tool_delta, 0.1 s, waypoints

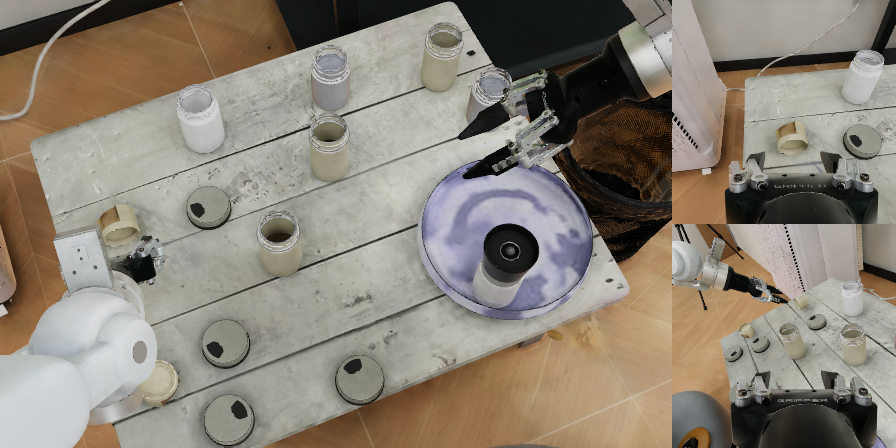R 142 757 474, -79 59 -16, 3 30 95, 62. L -261 884 424, -20 71 68, 96 1 28, 67. Camera 1265, 0 89 46, 100 0 0

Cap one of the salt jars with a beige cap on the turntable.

R517520508504499500501 L499501508504500496499
